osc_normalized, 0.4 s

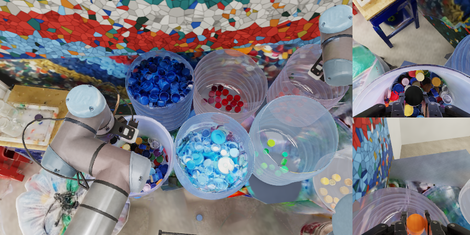R 612 -631 313, -11 -56 -82, -98 20 0, 28. L 569 197 254, 2 5 -100, 53 -85 -3, 29. Camera 299 41 1005, 37 -9 -92, -23 -97 0

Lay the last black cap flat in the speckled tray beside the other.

[0.002, 0.000, -0.004, -0.004, -0.005, -0.001, -0.13, 0.013, 0.087, 0.100, 0.015, 0.008, 0.072, 1.00]
